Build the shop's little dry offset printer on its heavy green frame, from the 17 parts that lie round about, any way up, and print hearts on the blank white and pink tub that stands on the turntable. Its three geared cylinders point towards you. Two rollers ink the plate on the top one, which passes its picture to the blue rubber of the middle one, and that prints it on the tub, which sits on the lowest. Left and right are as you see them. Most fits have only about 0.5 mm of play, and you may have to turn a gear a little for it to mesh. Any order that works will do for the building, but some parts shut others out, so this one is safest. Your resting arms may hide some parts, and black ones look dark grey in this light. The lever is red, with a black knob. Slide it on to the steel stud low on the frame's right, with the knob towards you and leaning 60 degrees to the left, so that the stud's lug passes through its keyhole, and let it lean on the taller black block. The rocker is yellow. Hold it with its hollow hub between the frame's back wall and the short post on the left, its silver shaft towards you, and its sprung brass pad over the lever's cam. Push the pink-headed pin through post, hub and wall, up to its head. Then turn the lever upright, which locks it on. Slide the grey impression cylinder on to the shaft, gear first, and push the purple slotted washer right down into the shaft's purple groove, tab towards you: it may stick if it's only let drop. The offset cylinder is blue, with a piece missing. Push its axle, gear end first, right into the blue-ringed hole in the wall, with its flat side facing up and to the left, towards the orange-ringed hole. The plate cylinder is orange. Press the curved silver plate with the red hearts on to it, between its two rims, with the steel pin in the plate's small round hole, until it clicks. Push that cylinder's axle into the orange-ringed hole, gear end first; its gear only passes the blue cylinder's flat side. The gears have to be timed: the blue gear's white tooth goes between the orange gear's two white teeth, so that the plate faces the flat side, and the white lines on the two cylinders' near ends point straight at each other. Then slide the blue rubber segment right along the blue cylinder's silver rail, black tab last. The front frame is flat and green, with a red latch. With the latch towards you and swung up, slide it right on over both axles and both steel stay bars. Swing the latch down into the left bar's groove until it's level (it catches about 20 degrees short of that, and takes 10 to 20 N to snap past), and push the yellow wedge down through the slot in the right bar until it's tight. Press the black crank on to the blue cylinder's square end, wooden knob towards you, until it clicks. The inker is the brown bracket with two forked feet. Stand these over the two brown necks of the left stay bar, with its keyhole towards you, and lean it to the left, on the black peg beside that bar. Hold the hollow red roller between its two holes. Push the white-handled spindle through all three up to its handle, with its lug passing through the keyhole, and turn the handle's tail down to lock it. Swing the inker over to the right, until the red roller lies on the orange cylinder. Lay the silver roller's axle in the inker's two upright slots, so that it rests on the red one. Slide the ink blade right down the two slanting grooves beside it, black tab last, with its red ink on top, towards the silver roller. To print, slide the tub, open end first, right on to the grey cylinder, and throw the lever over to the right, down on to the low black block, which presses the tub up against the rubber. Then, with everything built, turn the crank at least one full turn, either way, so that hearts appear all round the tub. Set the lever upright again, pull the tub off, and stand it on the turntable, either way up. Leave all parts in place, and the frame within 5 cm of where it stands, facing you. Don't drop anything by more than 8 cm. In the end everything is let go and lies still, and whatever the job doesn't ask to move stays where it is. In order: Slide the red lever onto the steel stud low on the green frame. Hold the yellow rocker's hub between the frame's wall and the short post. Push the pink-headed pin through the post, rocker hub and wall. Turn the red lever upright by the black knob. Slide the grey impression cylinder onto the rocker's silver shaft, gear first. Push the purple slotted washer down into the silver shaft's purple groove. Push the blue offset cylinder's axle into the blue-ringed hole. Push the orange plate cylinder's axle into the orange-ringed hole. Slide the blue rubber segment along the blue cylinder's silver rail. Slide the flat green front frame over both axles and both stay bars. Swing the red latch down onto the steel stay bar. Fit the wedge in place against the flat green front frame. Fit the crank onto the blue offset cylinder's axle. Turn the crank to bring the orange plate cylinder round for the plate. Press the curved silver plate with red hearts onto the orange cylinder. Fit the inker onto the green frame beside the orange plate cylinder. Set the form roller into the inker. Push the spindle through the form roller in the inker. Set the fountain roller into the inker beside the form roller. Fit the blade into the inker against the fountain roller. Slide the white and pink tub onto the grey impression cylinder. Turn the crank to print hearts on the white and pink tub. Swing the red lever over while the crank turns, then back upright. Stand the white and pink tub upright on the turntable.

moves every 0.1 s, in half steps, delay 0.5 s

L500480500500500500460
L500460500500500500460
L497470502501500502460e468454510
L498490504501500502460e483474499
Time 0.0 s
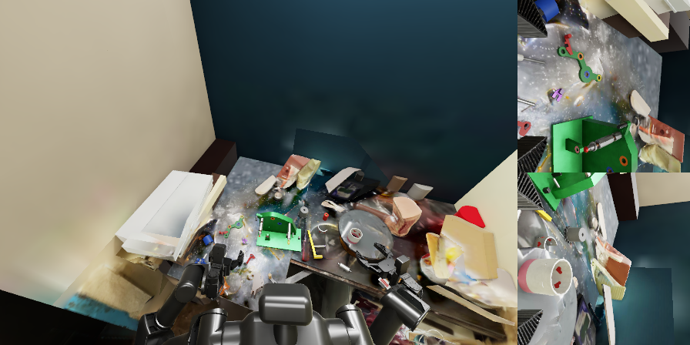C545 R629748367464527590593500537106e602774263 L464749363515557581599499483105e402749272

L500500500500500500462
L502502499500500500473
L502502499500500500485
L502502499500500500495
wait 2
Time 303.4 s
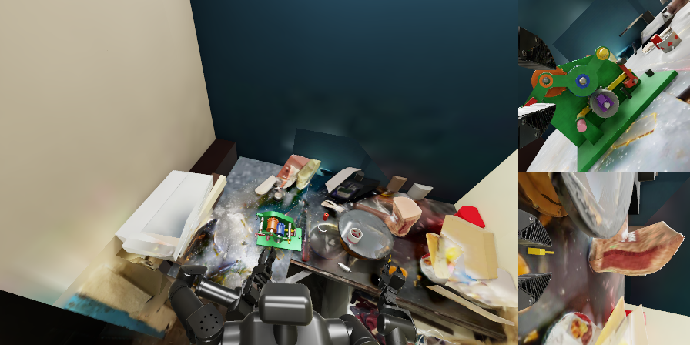C545 R678783354560529575579491440030e614750225 L514761368532522592429570508040e418739318

R499512503
R498512501
R498510501
R501510502501500502500
R501510502
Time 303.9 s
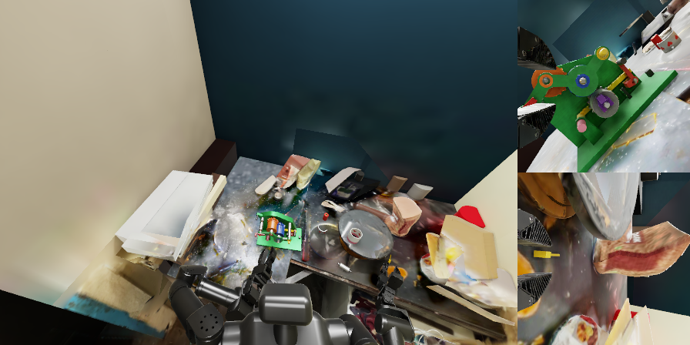C545 R678786355560529575579492440030e613752226 L514761368532522592429570508040e418739318

R500512500
R498512501
R499510503501502502500
R498510504
R499510503
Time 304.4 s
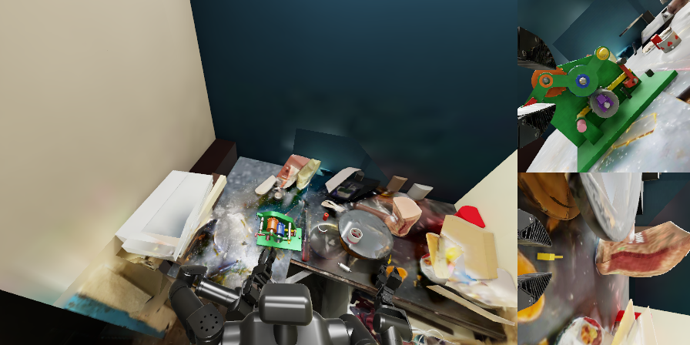C545 R678788356560529575579493439030e613753227 L514761368532522592429570508040e418739318

R500508500
R500504500
hold
hold
hold
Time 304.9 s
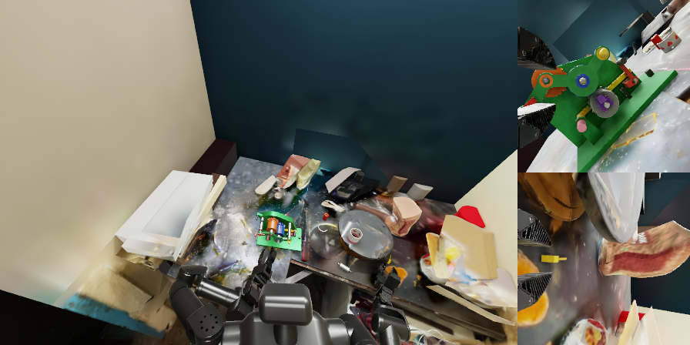C545 R678790356560529575579494439030e612754228 L514761368532522592429570508040e418739318

hold
R507504508499500503500
R512508516500500504500
R515506521502498503500
R514504520502498503500
R509502511
R506502510
R507504512
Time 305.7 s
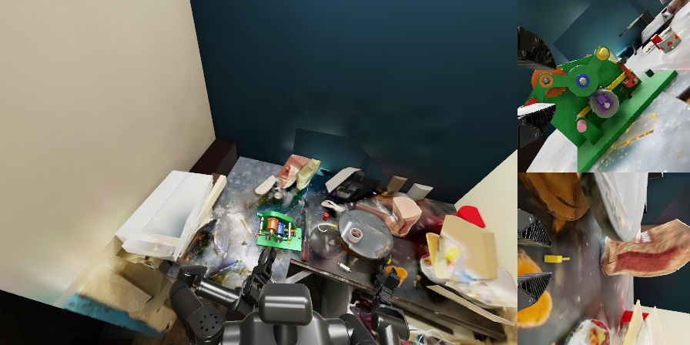C545 R679792357560530574579495439030e613755229 L514761368532522592429570508040e418739318

R508504516
R506504515
R507504512
R506502510
R504500511501500502500
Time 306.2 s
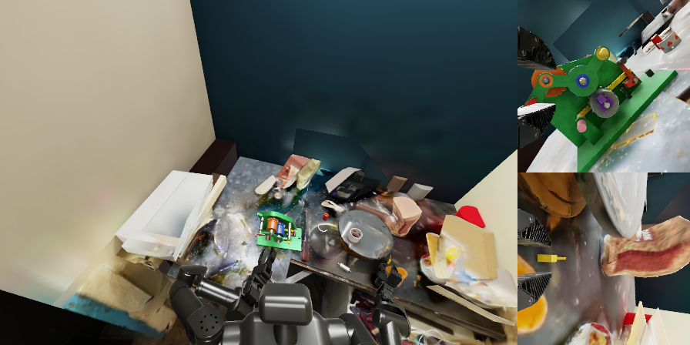C545 R681793360559530575579497439030e614756233 L514761368532522592429570508040e418739318

R504502511
R505502509
R505502509
R503502510
R503502510
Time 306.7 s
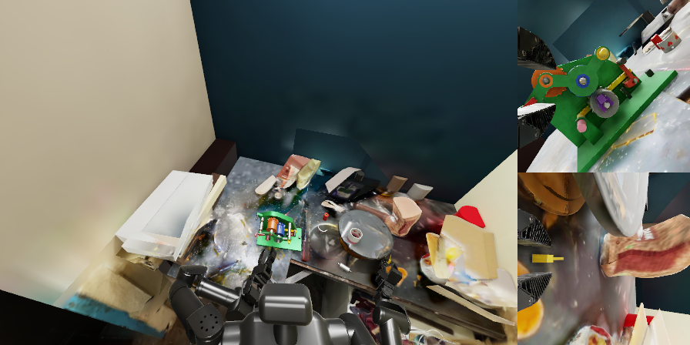C545 R683794363559530575579497439030e616757236 L514761368532522592429570508040e418739318

R503502510
R503502510
R503500510
R505500509
R505500509
